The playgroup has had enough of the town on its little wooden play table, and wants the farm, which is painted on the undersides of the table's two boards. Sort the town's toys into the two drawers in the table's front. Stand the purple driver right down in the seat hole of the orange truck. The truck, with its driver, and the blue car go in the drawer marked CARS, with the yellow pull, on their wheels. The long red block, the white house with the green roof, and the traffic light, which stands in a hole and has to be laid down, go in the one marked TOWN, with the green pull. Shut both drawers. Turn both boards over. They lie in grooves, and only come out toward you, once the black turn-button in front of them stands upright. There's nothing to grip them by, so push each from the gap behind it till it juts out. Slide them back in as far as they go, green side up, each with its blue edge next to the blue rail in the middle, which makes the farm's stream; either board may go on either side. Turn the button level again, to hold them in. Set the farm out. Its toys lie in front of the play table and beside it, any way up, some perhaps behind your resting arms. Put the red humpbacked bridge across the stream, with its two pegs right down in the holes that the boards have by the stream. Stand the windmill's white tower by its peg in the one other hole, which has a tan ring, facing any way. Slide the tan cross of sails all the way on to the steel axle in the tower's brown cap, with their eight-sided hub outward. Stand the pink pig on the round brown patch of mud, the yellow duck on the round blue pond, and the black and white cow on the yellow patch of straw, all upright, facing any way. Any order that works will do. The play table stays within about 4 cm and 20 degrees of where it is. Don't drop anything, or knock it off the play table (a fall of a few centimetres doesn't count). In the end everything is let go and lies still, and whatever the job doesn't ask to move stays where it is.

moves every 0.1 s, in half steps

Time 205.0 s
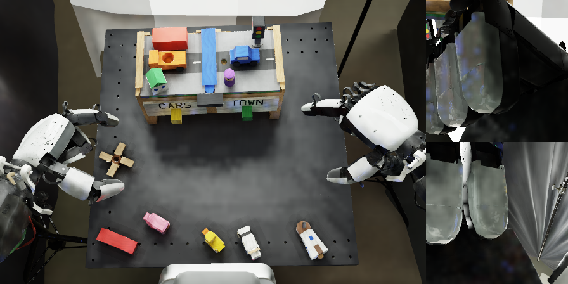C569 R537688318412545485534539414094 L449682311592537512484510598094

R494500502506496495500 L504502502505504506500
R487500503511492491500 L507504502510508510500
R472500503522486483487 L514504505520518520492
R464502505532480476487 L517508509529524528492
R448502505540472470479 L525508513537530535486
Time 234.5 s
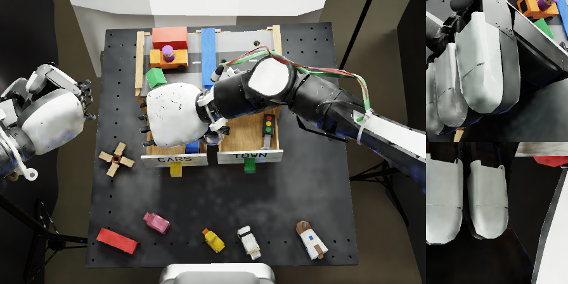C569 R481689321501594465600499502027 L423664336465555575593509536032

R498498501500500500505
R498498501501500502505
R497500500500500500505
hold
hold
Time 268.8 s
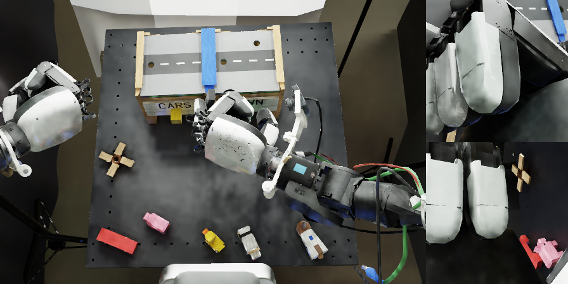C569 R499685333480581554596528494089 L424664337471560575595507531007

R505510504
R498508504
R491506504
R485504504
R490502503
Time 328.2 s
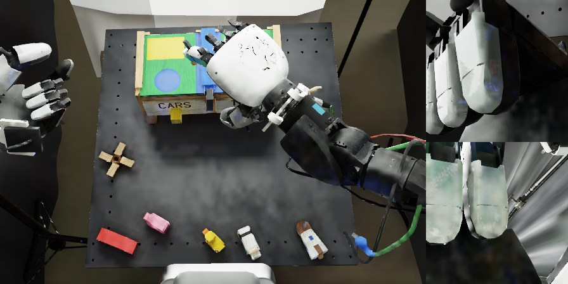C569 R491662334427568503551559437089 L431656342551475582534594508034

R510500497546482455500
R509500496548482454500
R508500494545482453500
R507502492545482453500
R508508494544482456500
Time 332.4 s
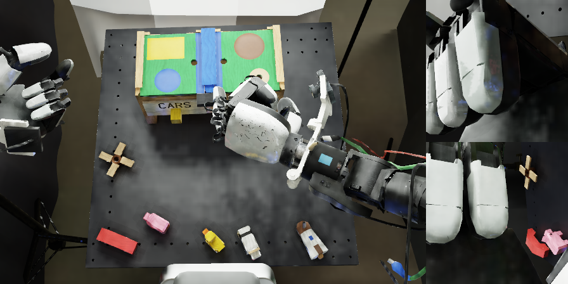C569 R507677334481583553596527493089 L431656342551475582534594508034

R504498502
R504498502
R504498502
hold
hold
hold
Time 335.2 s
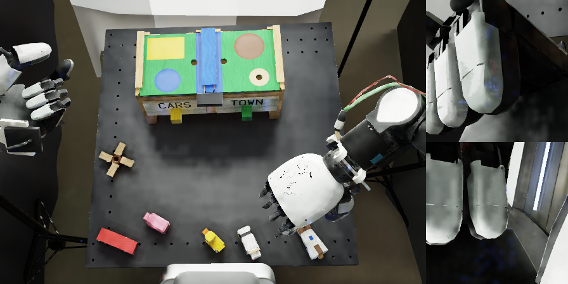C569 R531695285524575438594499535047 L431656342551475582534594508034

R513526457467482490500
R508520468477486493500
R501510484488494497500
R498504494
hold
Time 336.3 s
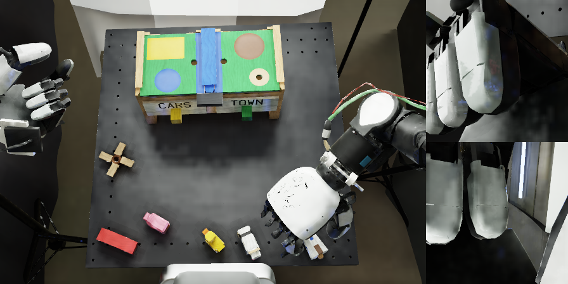C569 R532701280532564430591501542047 L431656342551475582534594508034

R499536498
R499526498
R497514500500498500460
R497506500500498500460
R497502500500500500470
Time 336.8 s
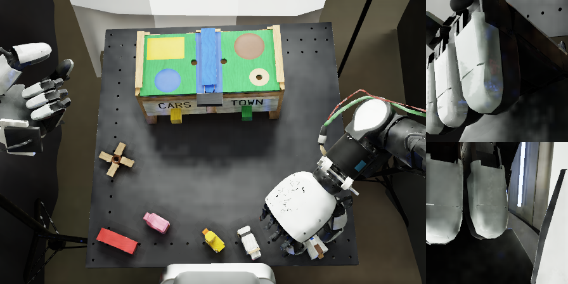C569 R532706279532564430591500542025 L431656342551475582534594508034

R498500501500500500479
R500500500500500500479
R500502500500500500479
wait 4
R498488501
R500476503503502500490
R495460514512510503490
R494448522519516505490
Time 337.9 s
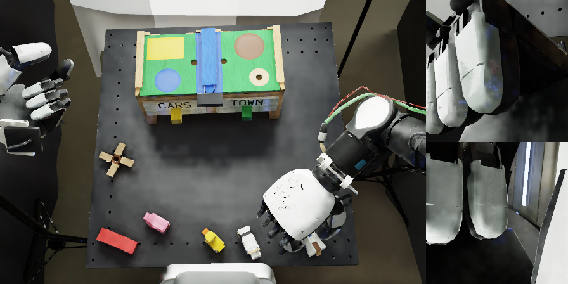C569 R531702281530567432592499539025 L431656342551475582534594508034

R494442538532528506490
R490442550542538506490
R489446559552546508490
R489452561556548507490
R489454561556550507490
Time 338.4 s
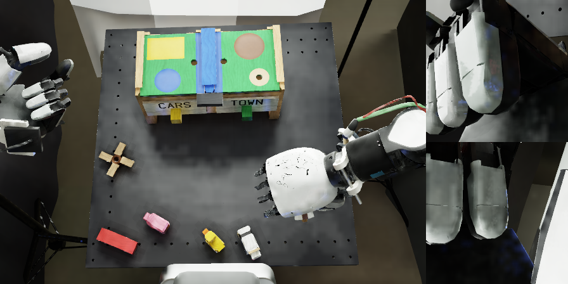C569 R526691294507590458600495506025 L431656342551475582534594508034

R488454560556548507490
R487454558552548508490
R484456555549548508490
R483460556544548504490
R481464555541548501490
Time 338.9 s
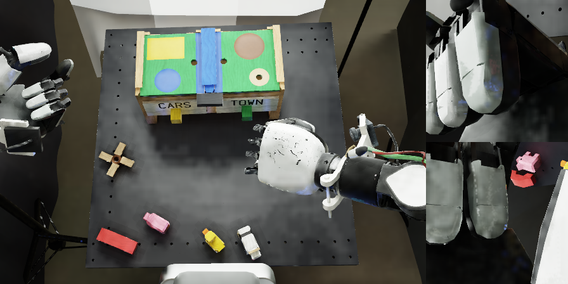C569 R523681310494600500594506465025 L431656342551475582534594508035

R474464565538546494490
R464464565533544490490
R460476556522546486490
R452472559525538481490
R447472553521534479490
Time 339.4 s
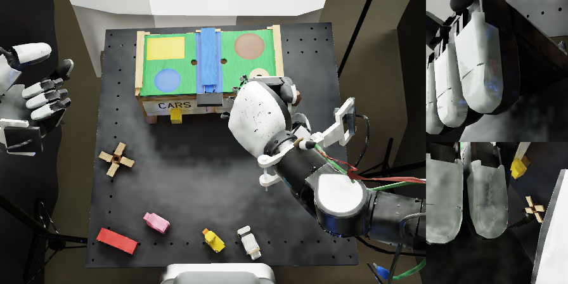C569 R519673327515595527576507435025 L431656342551475582534594508035

R454474555519534473490
R456476548514536472490
R457478543511536471490
R460482536508538474490
R462486532506538475490
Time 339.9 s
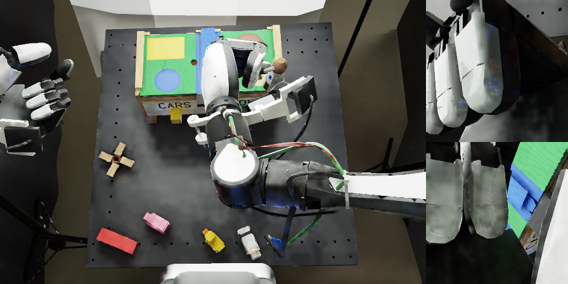C569 R515668339548584526551498414025 L431656342551475582534594508035

R467492526504540479490
R470496520503540485490
R477500515503540488490
R481504512504540489490
R484506509504536489490
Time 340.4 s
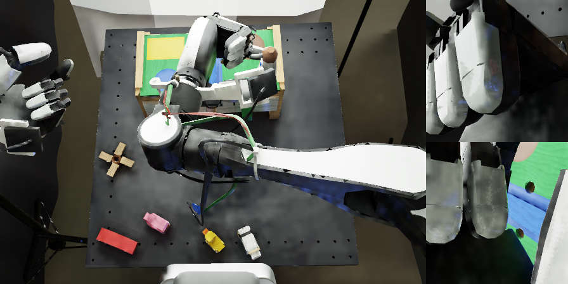C569 R512668343563577511521496402025 L431656342551475582534594508035

R485506507504534492490
R486506505504530492490
R486506505502528493490
R489504506504524495490
R490504503502520496490
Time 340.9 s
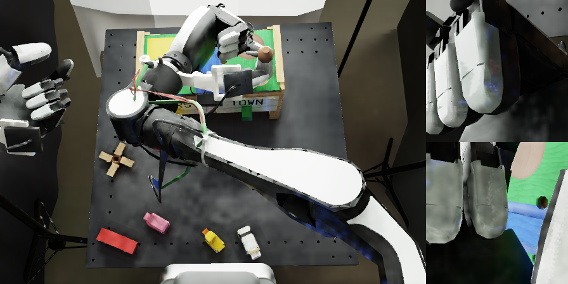C569 R510669345569572494493498400025 L431656342551475582534594508035

R491502502503512498490
R491500502502506499490
R496498501
R498498501
R500498503
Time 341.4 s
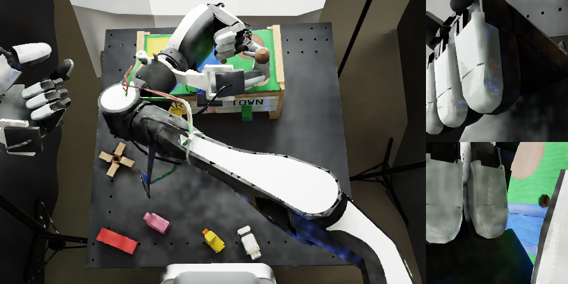C569 R509670345570571492489499401025 L431656342551475582534594508035

hold
R500504503502502499490
R500508503503504500490
R497512502504506502490
R496516501504506502490
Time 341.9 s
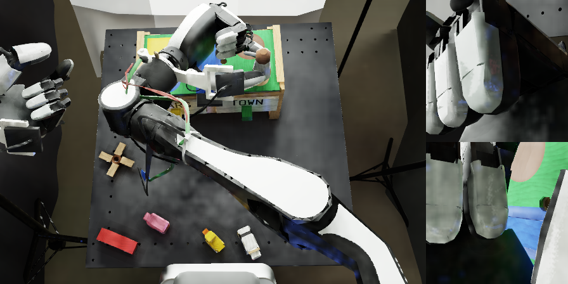C569 R510671345569572491486501401025 L431656342551475582534594508035

R496516501
R497516500
R497510500
R498506501
hold
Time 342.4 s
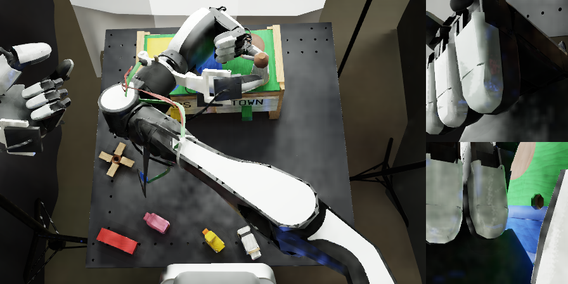C569 R509674345569572491485502401025 L431656342551475582534594508035

hold
hold
hold
R500500500502500499520
R500500500502500499520
R500500500500500500516
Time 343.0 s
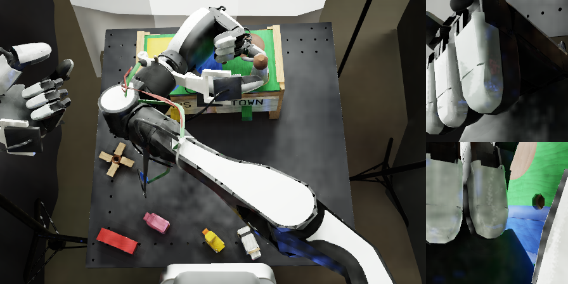C569 R509674346569572491485503401029 L431656342551475582534594508035

R500502500500500500509
R502500499500500500507
R500500500500500500506
R502500499500502500505
R500500500500500500505
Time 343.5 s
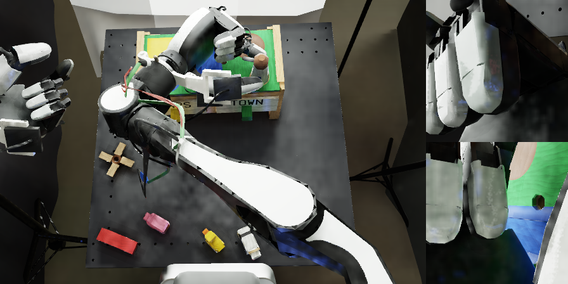C569 R509674346569572491485503401034 L431656342551475582534594508035

R500500500500500500505
R500500500500500500505
R500500500500500500505
R500500500500500500505
R498494501
R494486502
R487470503
R478458504
R472450503500498503507
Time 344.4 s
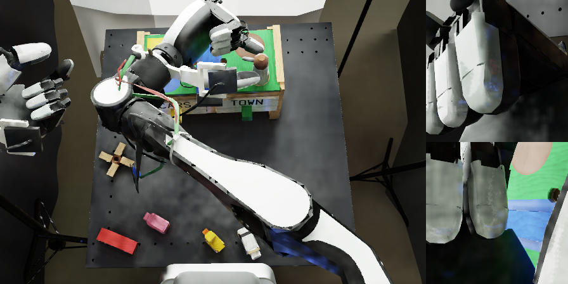C569 R507668346569571491484502401035 L431656342551475582534594508035

R470448500500498503507
R471458495498496504513
R474466489496492505512
R478480481494488509518
R480490477493486510516
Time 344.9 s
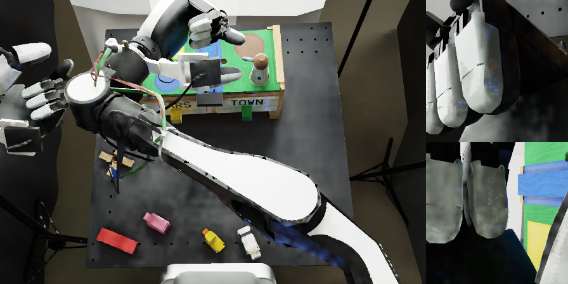C569 R500660344566574493492498400045 L431656342551475582534594508035

R487500473491484514516
R486506468489482519512
R481516462487478523509
R477522457487476525507
R474528449485472529506
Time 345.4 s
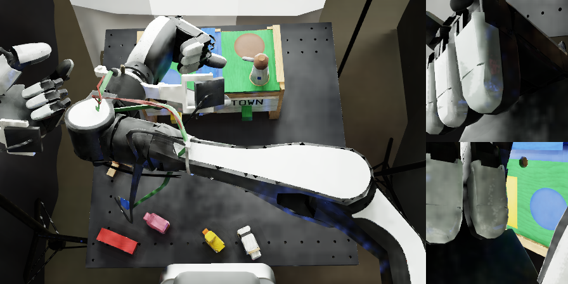C569 R493665334552585495510488401054 L431656342551475582534594508035

R471532446482470532505
R467538440480466536505
R463540435480464540505
R460546428478462544505
R457550424477460545500
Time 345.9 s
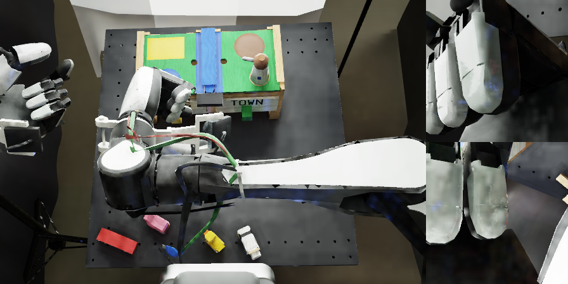C569 R482675318521597490544481412055 L431656342551475582534594508035

R458556422474458548500
R458562419473458551500
R460568418473460551500
R462570421472460549500
R468564432476464544500
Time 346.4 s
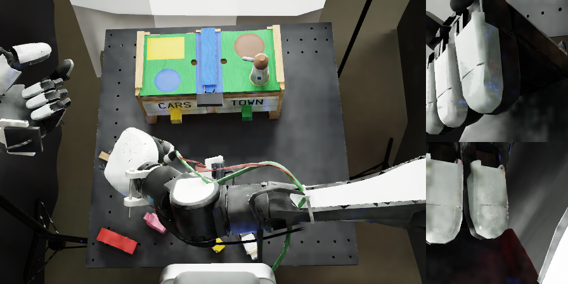C569 R469689299488595471575489434055 L431656342551475582534594508035

R473556442479470539500
R484540462487480525500
R491530474492486516500
R496514491496492508500
R502506499
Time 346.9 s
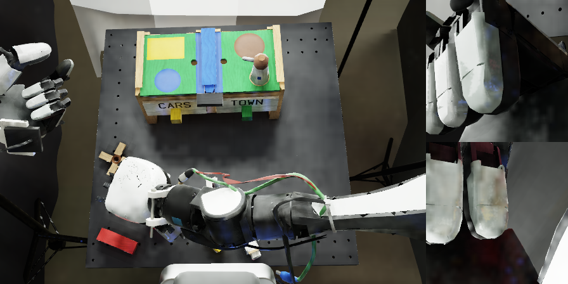C569 R464698289474586457586500449055 L431656342551475582534594508035

R504500505
R504500505
hold
hold
R500508503
R501516502
